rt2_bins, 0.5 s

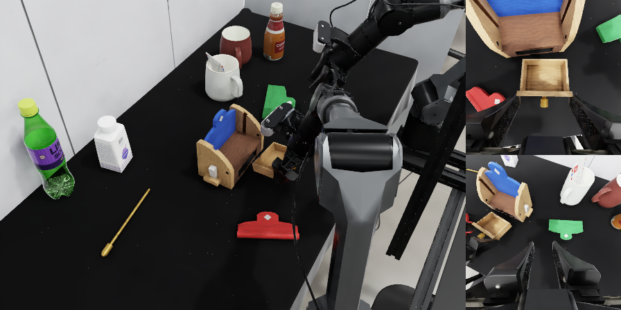R 244 -202 142, 54 22 -81, 38 -92 0, 32. L 213 -18 60, 29 -10 -95, -16 -99 5, 88. Camera -2 635 787, 33 -61 -72, -88 -48 0

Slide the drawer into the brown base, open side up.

0 128 128 128 128 128 128 173 131 133 119 133 130 130 136
